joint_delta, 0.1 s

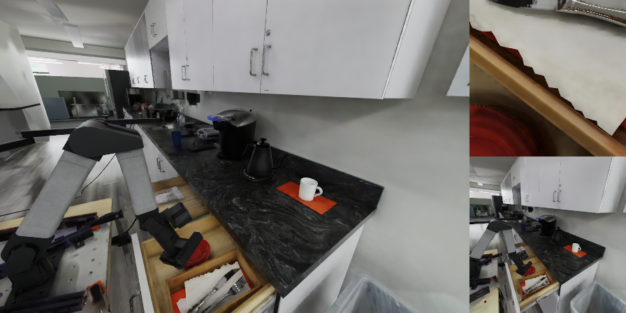R joints -2 125 39 18 12 57, 324 -9 82, 37 -22 -90, -83 -51 -22, 32. Camera 230 -480 664, 51 78 -36, 84 -54 3

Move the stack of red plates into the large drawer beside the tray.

R502468495467501500501
